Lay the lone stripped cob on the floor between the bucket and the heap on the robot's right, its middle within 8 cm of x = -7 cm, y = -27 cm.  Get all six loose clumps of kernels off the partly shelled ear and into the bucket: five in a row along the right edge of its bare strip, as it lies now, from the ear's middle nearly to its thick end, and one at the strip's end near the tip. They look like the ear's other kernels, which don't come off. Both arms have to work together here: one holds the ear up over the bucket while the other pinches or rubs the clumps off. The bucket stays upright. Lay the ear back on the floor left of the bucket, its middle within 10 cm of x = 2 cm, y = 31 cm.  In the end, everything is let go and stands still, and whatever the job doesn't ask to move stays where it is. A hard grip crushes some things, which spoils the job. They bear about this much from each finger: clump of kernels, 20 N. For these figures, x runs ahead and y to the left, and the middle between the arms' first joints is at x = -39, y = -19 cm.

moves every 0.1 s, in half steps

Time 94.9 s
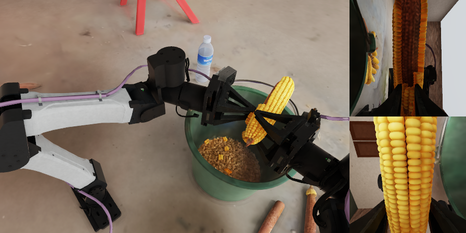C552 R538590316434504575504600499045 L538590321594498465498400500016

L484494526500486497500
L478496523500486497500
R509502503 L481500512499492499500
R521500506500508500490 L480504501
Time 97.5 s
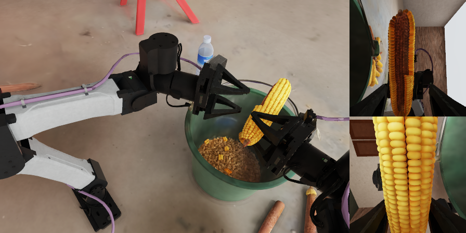C552 R537590316433504574504600498045 L534586327595504470503400495059

L512498517524512530519
L515518514521512536510
L515524514519512535500
L509524508515510528500
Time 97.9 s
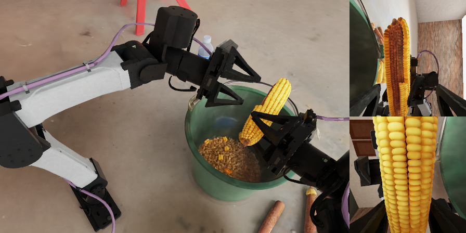C552 R537590316433504574504600498045 L537584329592520467516403484073

L506522505513508524500
L506520505513508524500
L513510510516508521500
L516510509516506521500
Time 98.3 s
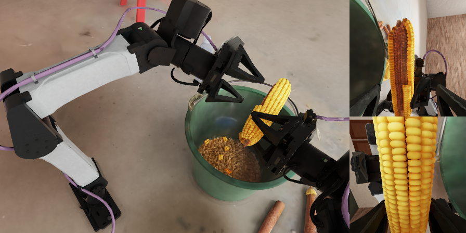C552 R537590316433504574504600498045 L538584331588531465525406478073

L514514508515506519500
L510516504510504515500
L507516501509504511500
L504514498506502508500
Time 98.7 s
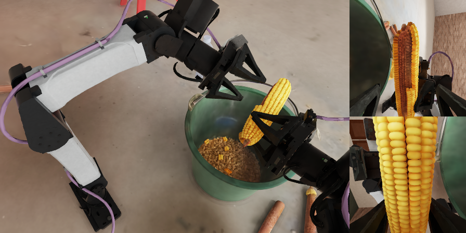C552 R537590316433504574504600498045 L539586332586538465531408475073

L507506498506502503500
L508502500
L510500498
L508500500
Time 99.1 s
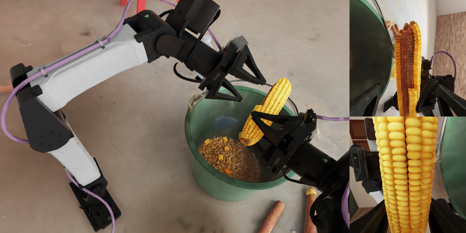C552 R537590316433504574504600498045 L539586332585539465531409473073

L507500501
hold
hold
hold
